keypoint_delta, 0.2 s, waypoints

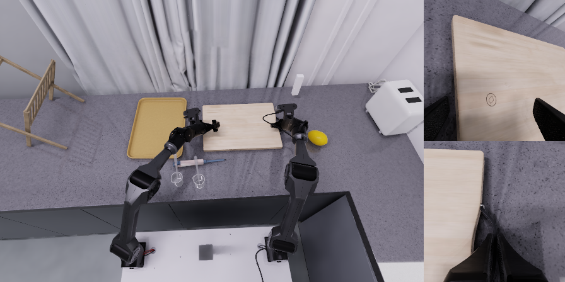R 339 933 665, -4 79 62, 100 0 6, 6. L -27 909 639, 47 63 62, 86 -47 -17, 100. Camera 950, -1 86 52, 100 1 0

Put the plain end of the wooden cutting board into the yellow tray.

R501488499505498504494498503
